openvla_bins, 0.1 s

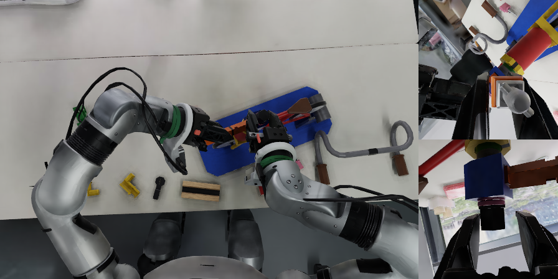R 93 -44 636, -13 -71 69, -97 -4 -22, 31. L 29 -10 651, 79 18 58, -45 -48 76, 13. Camera 862, -1 -15 -99

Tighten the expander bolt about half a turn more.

128 129 128 128 128 128 100 128 128 128 128 128 128 0
